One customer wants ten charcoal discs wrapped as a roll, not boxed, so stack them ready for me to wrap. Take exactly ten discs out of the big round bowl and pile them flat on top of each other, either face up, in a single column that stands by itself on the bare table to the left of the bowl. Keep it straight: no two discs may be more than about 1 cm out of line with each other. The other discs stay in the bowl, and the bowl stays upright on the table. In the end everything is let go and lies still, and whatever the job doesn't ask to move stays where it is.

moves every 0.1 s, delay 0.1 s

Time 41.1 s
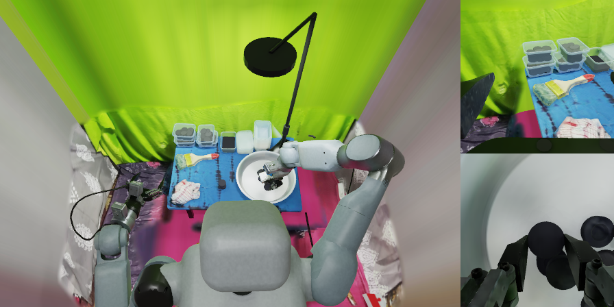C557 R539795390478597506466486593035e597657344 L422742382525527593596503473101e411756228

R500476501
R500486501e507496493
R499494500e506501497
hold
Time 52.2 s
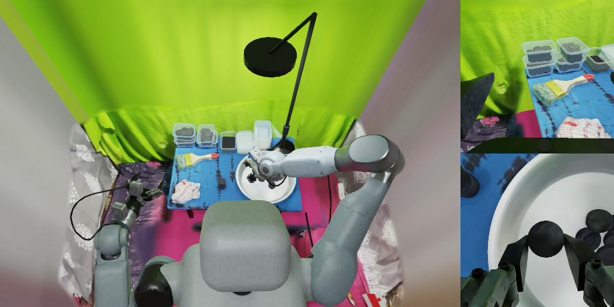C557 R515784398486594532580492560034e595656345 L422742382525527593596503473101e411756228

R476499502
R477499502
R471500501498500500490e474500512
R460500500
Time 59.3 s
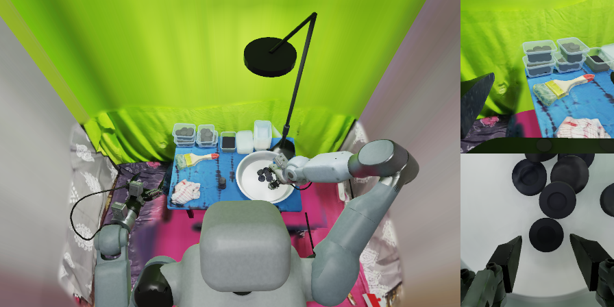C557 R545800396485595527580496559048e604658341 L422742382525527593596503473101e411756228

R499505502500500500479
R500502501500500500479
R500501500500500500484
R500501500500500500493
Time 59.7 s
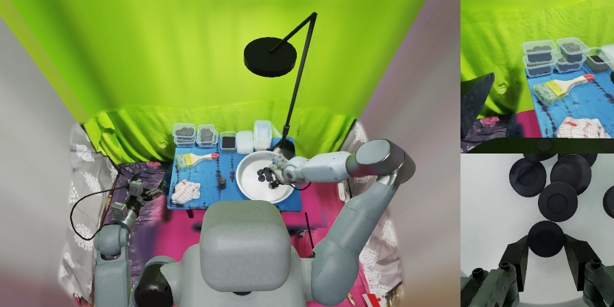C557 R545802397485595527580496559033e603658341 L422742382525527593596503473101e411756228

R499500500500500500494
R499500500500500500494
R500496499500500500504
R501491499
R500482500
R500477500
R499476500
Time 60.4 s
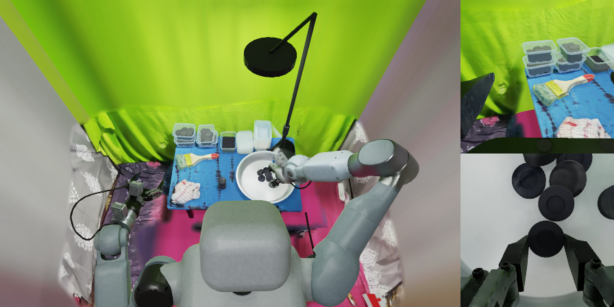C557 R545796397486595527580495559033e604656339 L422742382525527593596503473101e411756228

R500477500
R500486499
R500494500
R500500498
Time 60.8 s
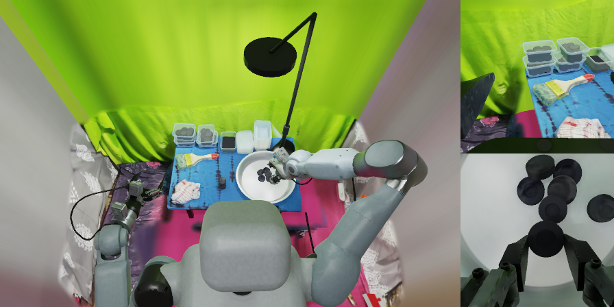C557 R545790397485595527580495559033e605652336 L422742382525527593596503473101e411756228

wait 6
R492497500
R483495500
R471492502
R465493502
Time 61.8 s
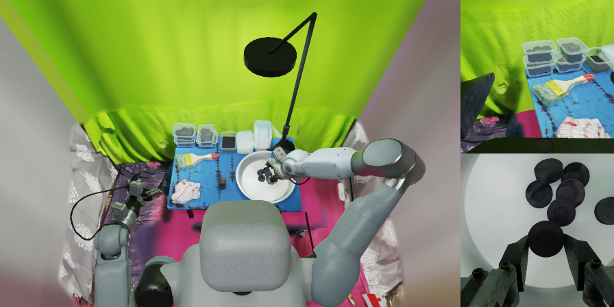C557 R539789397486595527581496559033e602651338 L422742382525527593596503473101e411756228

R467494501501498500500
R467495501
R465495501
R461494502
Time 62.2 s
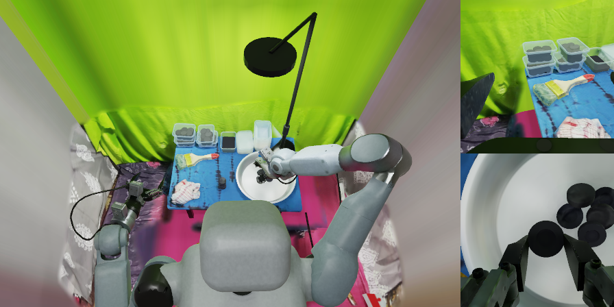C557 R526787396485595527580496560033e594650342 L422742382525527593596503473101e411756228

R462494503
R462494503501498500500
R462494503
R462495504
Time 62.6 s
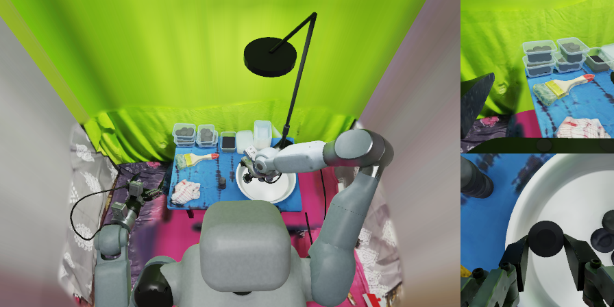C557 R511784396485595527579495561033e584650347 L422742382525527593596503473101e411756228

R462496504
R463496503
R477497502e494511509
R480499502e499516509
